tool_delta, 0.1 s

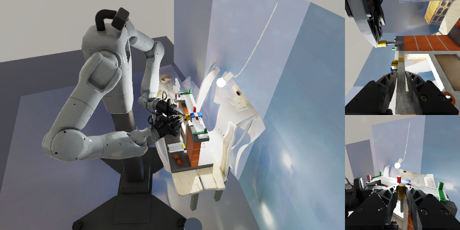R 35 747 763, 75 3 66, 66 2 -75, 16. L 56 810 849, 80 -2 -60, 3 100 0, 18. Camera 1058, 0 69 73, 100 0 0

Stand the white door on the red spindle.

R544491532497501501484 L492500506500500500482
